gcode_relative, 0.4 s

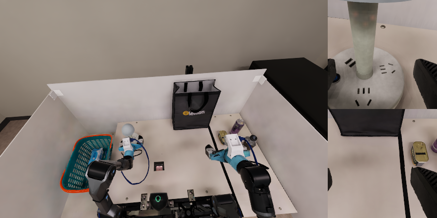R 201 -283 316, 75 0 -66, 2 -100 2, 92. L 438 220 56, 93 0 -36, 4 -99 9, 91. Camera -79 -7 931, 67 -2 -74, -7 -100 -3

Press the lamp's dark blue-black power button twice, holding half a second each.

T2 G91 G1 X-5.8 Y1.2 Z-12.5 A0.0 B0.0 C0.0 S92.4
